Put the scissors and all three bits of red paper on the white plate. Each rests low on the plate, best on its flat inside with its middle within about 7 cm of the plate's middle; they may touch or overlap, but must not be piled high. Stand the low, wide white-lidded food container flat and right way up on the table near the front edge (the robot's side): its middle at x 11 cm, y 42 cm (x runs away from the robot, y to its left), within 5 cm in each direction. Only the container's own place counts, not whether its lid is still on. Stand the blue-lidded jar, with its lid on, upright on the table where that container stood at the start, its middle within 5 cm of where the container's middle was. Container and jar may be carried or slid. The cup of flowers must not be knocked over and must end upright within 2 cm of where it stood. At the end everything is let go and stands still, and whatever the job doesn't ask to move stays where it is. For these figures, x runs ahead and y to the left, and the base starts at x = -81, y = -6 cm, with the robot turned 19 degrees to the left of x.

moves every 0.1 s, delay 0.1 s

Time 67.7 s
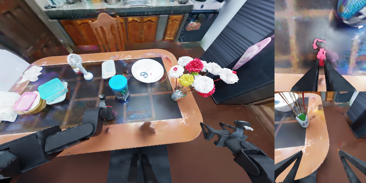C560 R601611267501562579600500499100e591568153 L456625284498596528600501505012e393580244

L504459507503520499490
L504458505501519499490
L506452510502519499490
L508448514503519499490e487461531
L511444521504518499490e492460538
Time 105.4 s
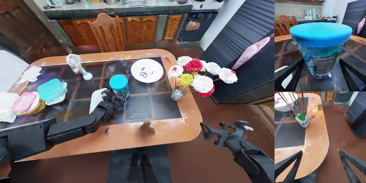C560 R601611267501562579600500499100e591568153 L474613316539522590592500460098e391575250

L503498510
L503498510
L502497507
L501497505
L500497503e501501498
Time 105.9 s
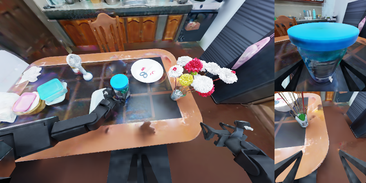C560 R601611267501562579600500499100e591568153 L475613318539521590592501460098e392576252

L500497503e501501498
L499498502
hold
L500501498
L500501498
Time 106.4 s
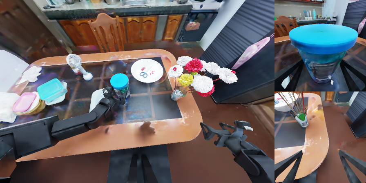C560 R601611267501562579600500499100e591568153 L475612320539521590592500460098e392576251

L500501498
L500501498
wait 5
L500499500500500501494
L500499500500500500494
L501498500500500500488
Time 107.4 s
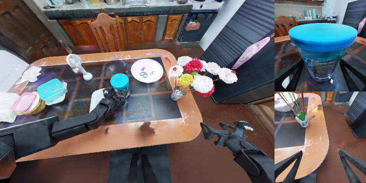C560 R601611267501562579600500499100e591568153 L475612319539522590592501460094e392576251

L500499500500500500488
L501499500500500500488
L500499500500500500488
L501498500500500500494
L501499500500500500494
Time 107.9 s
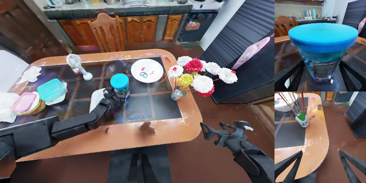C560 R601611267501562579600500499100e591568153 L475612319539522590592501460090e392576251

L501499500500500500494
L500499501500500500504
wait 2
L496493507500499500500
L492486513500497500500
L485484524501494500500
L480481534502492499500
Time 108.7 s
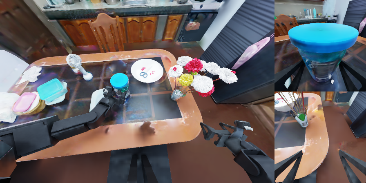C560 R601611267501562579600500499100e591568153 L473612321536525590593500463090e392575252

L481481533503493500500
L479483536504492500500
L478487537503492500500
L476487540503491500500
L477486542503490500500
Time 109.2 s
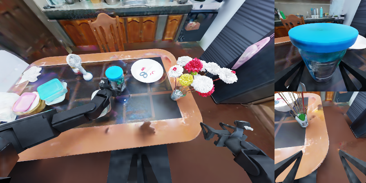C560 R601611267501562579600500499100e591568153 L464608335524524594597500475090e392574255

L478487541503490500500
L477488541503491499500e507502509
L476489541503491500500e507503509
L474490541503490500500
L476491540502490500500
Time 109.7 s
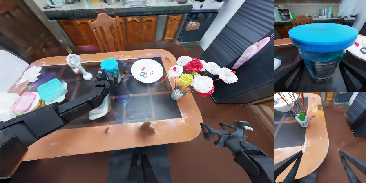C560 R601611267501562579600500499100e591568153 L455608351511524596599501489090e395575260

L474491541502490500500
L476492540503491500500
L477493537503491500500
L482493528502493499500
L486496522502495499500
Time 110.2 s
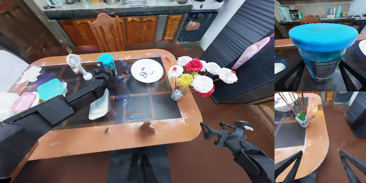C560 R601611267501562579600500499100e591568153 L446609366498524597600501502090e399576266

L488498519503496500500
L489499518502496499500
L491497516502496499500
L491495515502496499500
L492497513502497500500
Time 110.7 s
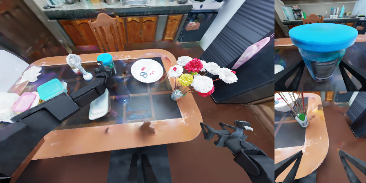C560 R601611267501562579600500499100e591568153 L443612370494523597600501506090e402577268

L491498511501497500500
L491499510
L491501510
L491501509500497499500
L492501506e504503500
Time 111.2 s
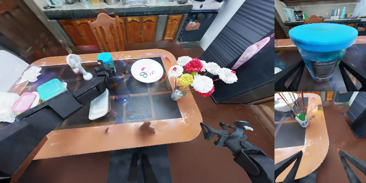C560 R601611267501562579600500499100e591568153 L442612374493521597600501507090e404578270

L494500504
L494500502
L496500501
L495500501
L496500501
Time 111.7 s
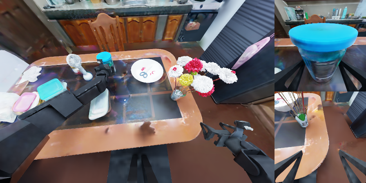C560 R601611267501562579600500499100e591568153 L441612375491522597600500509090e405578270

L497500500
hold
hold
hold
L500500500500500500514
L500500500500500500510
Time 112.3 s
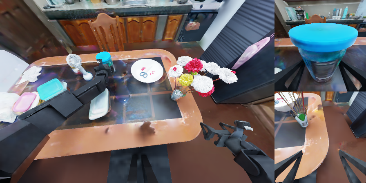C560 R601611267501562579600500499100e591568153 L440612375491522597600500510092e404578270

L500500499500500500508
hold
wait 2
L502499486
L504498473
L508494462
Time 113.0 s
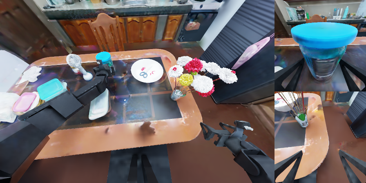C560 R601611267501562579600500499100e591568153 L441614370489523597599500511098e403579267

L507487462
L508482466502503500500
L509486478501503499500
L509479470
L508468458
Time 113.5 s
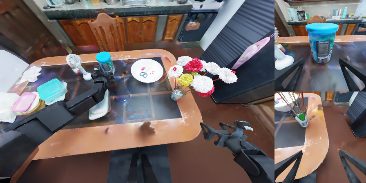C560 R601611267501562579600500499100e591568153 L441610357489522597599501511098e398579259

L510474467501504499500e487494481
L513488485501504498500e496499490
L506497498
L504497500
L504497500
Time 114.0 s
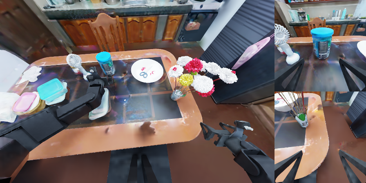C560 R601611267501562579600500499100e591568153 L442604347490522597599501510098e394578254

L503497500
L503497500
L503497500
L502497501
L502498501
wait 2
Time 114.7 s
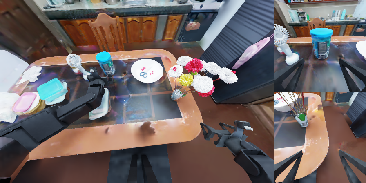C560 R601611267501562579600500499100e591568153 L443603347491522597600501509098e394578254

hold
hold
hold
hold
hold
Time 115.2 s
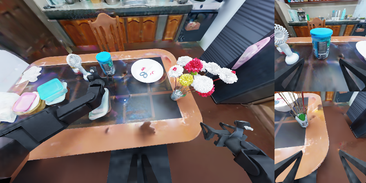C560 R601611267501562579600500499100e591568153 L443603347491522597600501509098e394578254

hold
hold
hold
hold
hold
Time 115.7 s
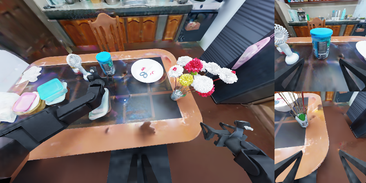C560 R601611267501562579600500499100e591568153 L443603347491522597600501509098e394578254

done
